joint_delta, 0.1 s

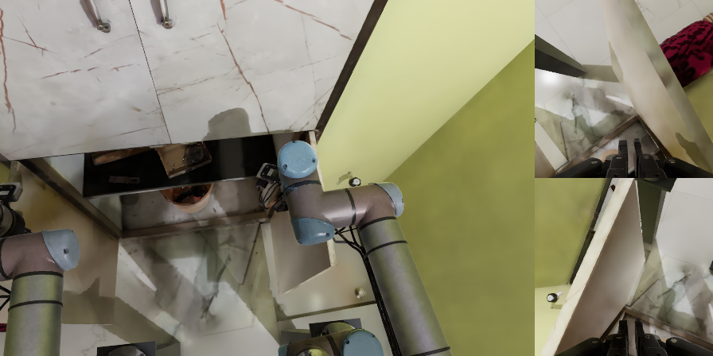R joints 96 -102 110 -97 -99 -18, 388 -181 1047, 1 -16 -99, -42 89 -15, 10. L joints 96 -108 117 -101 -87 37, 351 486 1030, 4 4 -100, 52 85 5, 8. Camera 102 25 1999, 35 -13 -93, -10 -99 10

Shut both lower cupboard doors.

R447468505529527417501 L534499470546498534501
